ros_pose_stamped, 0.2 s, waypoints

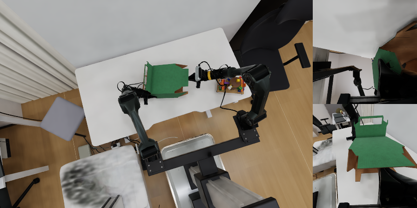R 362 -63 175, 28 79 -54, 93 -36 -3, 0. L 339 171 50, -29 -77 -57, 94 -35 -1, 3. Camera 42 257 1255, 20 -6 -98, -29 -96 0
right_pose: {position: {x: 0.3615, y: -0.0625, z: 0.1754}, orientation: {x: -0.728, y: -0.492, z: -0.385, w: 0.283}}
right_gripper: {position: 0.0000}
left_pose: {position: {x: 0.3394, y: 0.1713, z: 0.0498}, orientation: {x: 0.725, y: 0.506, z: -0.385, w: 0.264}}
left_gripper: {position: 0.0025}

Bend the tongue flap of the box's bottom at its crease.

right_pose: {position: {x: 0.3692, y: -0.0525, z: 0.2026}, orientation: {x: -0.724, y: -0.498, z: -0.390, w: 0.276}}
left_pose: {position: {x: 0.3395, y: 0.1715, z: 0.0495}, orientation: {x: 0.726, y: 0.506, z: -0.384, w: 0.264}}
left_gripper: {position: 0.0000}
